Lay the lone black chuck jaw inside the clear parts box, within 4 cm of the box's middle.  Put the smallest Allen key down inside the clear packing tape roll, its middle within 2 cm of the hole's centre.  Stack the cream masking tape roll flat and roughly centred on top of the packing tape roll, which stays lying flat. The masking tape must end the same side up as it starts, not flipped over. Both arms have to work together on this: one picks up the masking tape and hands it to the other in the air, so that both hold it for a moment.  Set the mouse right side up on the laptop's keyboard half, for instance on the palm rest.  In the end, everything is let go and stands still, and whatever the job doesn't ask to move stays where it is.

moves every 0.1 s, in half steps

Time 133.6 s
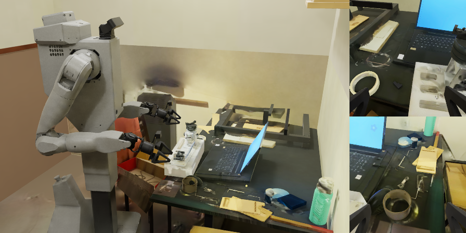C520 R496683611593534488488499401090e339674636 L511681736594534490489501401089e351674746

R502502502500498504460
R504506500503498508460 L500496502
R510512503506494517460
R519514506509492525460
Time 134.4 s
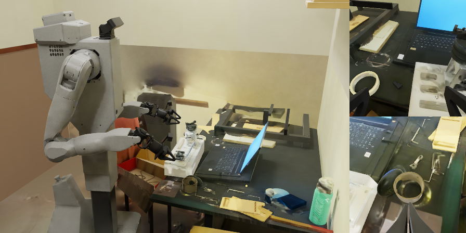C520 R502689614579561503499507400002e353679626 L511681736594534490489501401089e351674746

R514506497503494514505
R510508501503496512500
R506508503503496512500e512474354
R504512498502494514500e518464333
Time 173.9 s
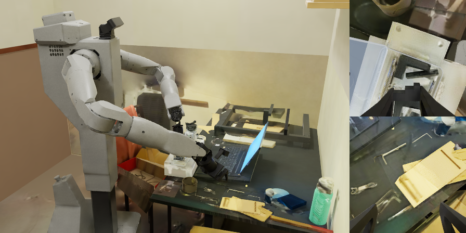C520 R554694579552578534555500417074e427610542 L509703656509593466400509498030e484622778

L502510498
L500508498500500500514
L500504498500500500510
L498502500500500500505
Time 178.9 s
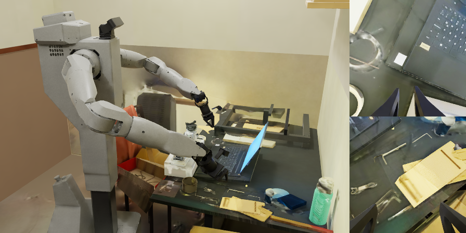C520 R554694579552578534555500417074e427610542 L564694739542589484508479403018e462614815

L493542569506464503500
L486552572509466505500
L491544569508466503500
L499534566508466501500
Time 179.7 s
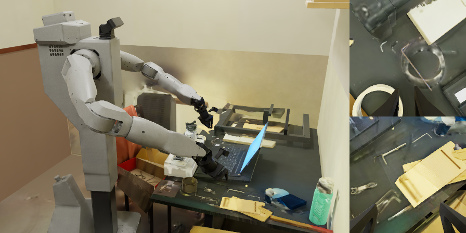C520 R554694579552578534555500417074e427610542 L563709768540590517554491417018e456623815

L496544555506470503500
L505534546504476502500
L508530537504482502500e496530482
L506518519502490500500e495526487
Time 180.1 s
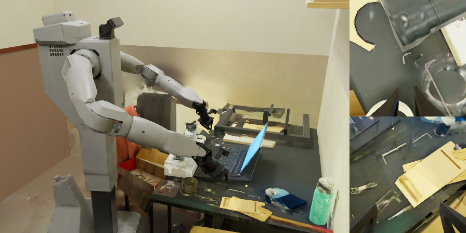C520 R554694579552578534555500417074e427610542 L564715777536590525567494426018e456627813

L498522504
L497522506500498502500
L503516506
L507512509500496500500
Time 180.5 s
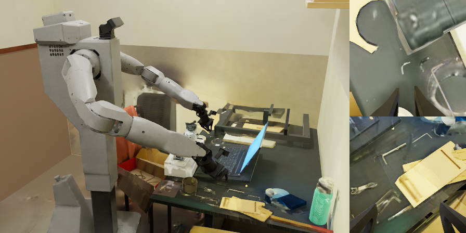C520 R554694579552578534555500417074e427610542 L564719780535590527569495428018e456629811

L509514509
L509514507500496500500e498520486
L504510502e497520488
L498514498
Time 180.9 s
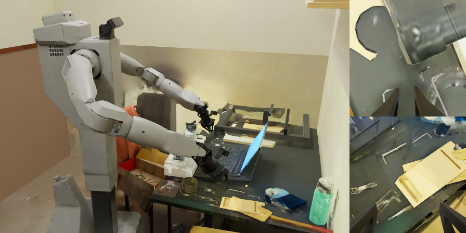C520 R554694579552578534555500417074e427610542 L566720781535589528571494430018e456632810

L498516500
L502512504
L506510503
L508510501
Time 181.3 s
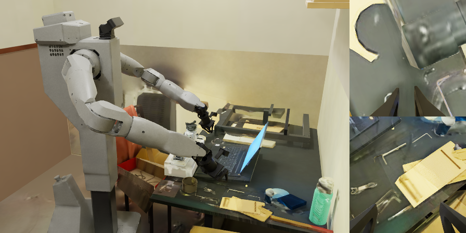C520 R554694579552578534555500417074e427610542 L566722783534589529571495430018e456633809

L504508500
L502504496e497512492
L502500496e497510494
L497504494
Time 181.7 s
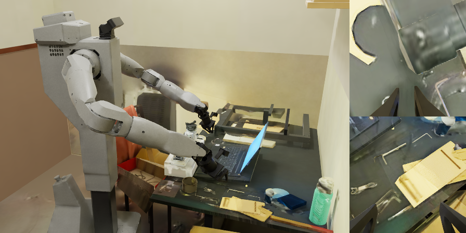C520 R554694579552578534555500417074e427610542 L567723783535589528571494430018e456634808

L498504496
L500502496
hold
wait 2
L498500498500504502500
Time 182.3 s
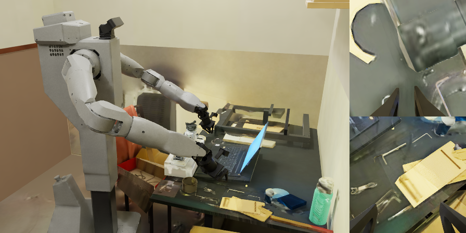C520 R554694579552578534555500417074e427610542 L567723783535589528571495429018e456634808

L498498500500508502500
L496496502500518504500
L495494509500528504500
L494492515500532504500
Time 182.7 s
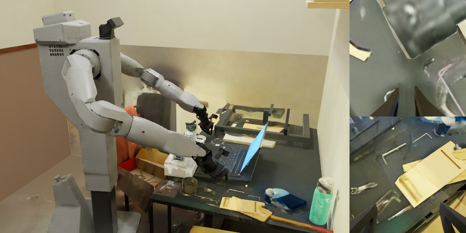C520 R554694579552578534555500417074e427610542 L564725781535591522558497419018e454633810

L496486519502534504500
L496486517503536506500
L495486513501538506500
L497486512501536506500e488484519
